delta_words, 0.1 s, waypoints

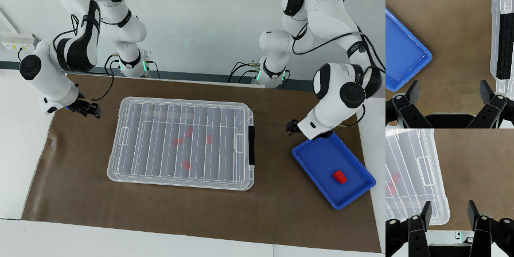R -393 950 476, 16 99 6, -96 14 23, 54. L 415 968 394, -3 100 6, -98 -4 19, 87. Camera 1286, 0 92 40, 100 0 0

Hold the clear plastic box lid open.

R left 14 down 44 away 1 tipnear 9 cw 5 tipright 18 close 3
